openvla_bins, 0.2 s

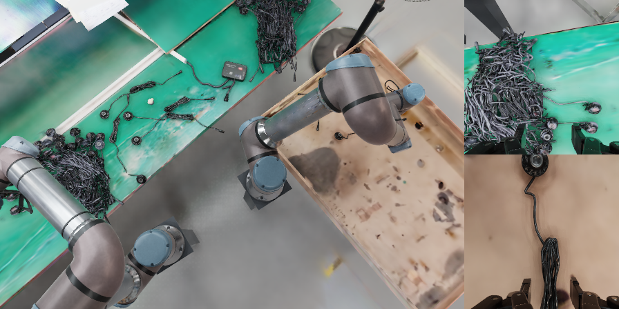R 649 -150 1500, 0 23 97, -21 -95 22, 48. L -721 110 1116, 0 23 97, -85 52 -12, 56. Camera 1508, 0 -23 -97

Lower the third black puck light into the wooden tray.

106 117 98 128 128 128 141 128 128 128 128 128 128 162
